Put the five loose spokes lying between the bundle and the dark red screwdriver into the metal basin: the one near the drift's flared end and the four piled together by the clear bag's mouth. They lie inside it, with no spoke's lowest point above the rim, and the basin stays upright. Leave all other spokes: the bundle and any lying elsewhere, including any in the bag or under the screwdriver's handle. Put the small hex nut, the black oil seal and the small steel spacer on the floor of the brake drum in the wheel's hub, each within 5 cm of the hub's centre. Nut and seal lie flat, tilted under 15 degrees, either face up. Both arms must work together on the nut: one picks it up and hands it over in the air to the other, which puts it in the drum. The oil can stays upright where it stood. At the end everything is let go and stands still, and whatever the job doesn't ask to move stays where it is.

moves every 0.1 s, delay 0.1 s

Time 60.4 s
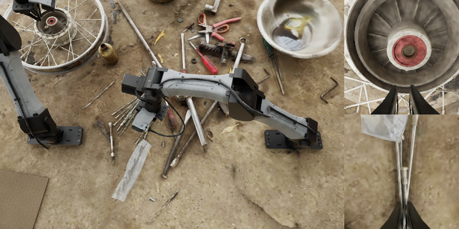C573 R479695300482592466409498542007 L365671403496600502508503400016

R488431506504500516494 L500471497507500501500
R489432505503500515494 L500464498509500501500
R492438504503500514500 L500459498511500501500
R494453504502500511500 L500465498509500501500
R495464504501500509500 L500474498507500501500
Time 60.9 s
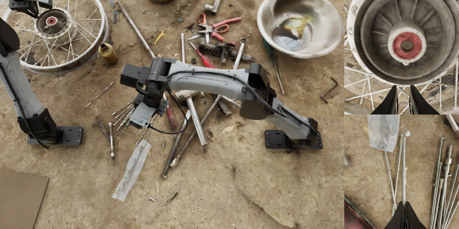C573 R477681301473591469410487541003 L365666403495600507508507401016

R496471503501500507498 L500482498505500500500
R496475503501500506498 L500485498504500500500
R496475503501500506498 L500485498504500500500
R495475503501500507498 L500485498504500500500
R495475503501500507498 L500486498504500500500
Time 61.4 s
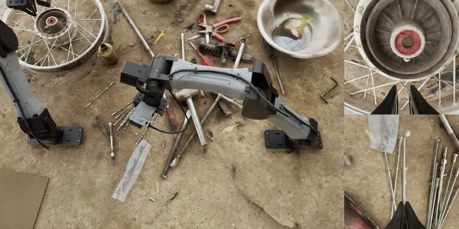C573 R477679301472591469410486541003 L365663403495599509508509401016

R495478503501500506498 L500490499503500500500
R497487501500500504498 L500496501
R498498500 L500501501
R499504499 L500503501
R499505500 L501503501
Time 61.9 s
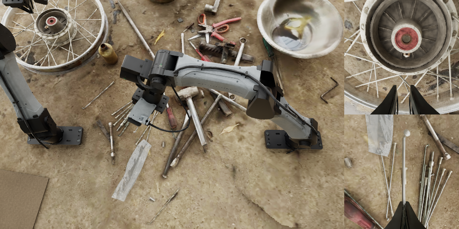C573 R476672301467589470411481541003 L365659402494599512507512401016

R499504500 L501503501
R499505500 L501503501
R500505500 L500503501
R500505501 L500503501
R501505501 L500503501
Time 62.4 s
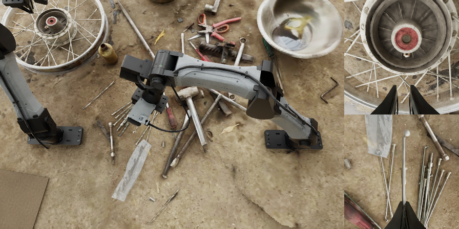C573 R476672301466589470411480541002 L365659402494599512507512401016

R501504501 L501503501
R501504501 L500503501
R501504500 L500503501
R501504500 L500503501
R501504500 L500503501
R500503500 L500502501
R500503500
R500503500
R500503500
